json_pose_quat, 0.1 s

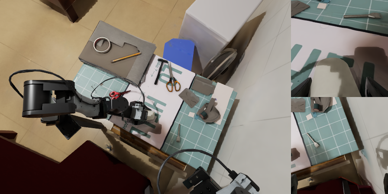R 276 -257 319, 45 -1 -89, -1 -100 1, 98. L 305 22 28, 53 -70 -47, -80 -60 -1, 59. Camera 236 -34 815, 16 16 -97, 71 -70 0
{"right": {"position": [0.276, -0.257, 0.319], "rotation": [0.005, 0.973, -0.003, 0.233], "gripper": 0.098}, "left": {"position": [0.305, 0.022, 0.028], "rotation": [0.228, 0.766, -0.386, 0.461], "gripper": 0.059}}

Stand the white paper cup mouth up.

{"left": {"position": [0.307, 0.025, 0.026], "rotation": [0.221, 0.773, -0.378, 0.459], "gripper": 0.058}}
